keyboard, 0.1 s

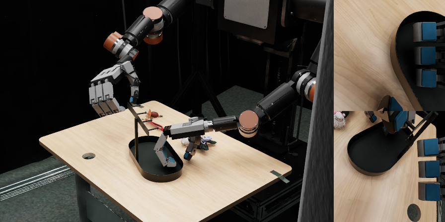R -147 737 1629, 42 89 -20, 77 -22 60, 31, tips -99 -65 136, -97 -108 134, -72 -125 131, -45 -139 126. L 47 898 1516, 7 96 -27, -90 -6 -44, 31, tips -101 66 135, -97 111 133, -68 124 130, -40 134 122. Camera 917, 0 42 91, 100 0 0

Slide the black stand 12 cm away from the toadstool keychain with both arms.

R> f1 L> f1 z2
